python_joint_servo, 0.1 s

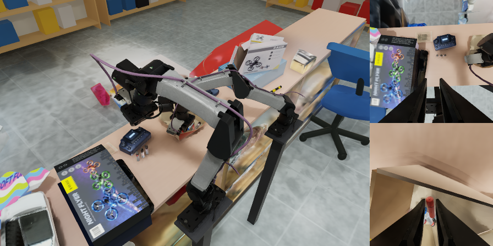R joints 49 154 141 -81 6 -53, 333 54 16, 3 -11 -99, 98 21 1, 19. L joints 12 75 90 -80 6 12, 273 352 294, 44 -1 -90, -2 -100 0, 23. Camera -289 714 857, 51 -55 -66, -73 -68 0
right.servo_j([0.860, 2.684, 2.457, -1.409, 0.096, -0.919])
right.gripper.move(0.019)
left.servo_j([0.218, 1.308, 1.565, -1.388, 0.106, 0.217])
left.gripper.move(0.023)

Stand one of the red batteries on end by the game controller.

right.servo_j([0.859, 2.684, 2.457, -1.409, 0.094, -0.919])
right.gripper.move(0.018)
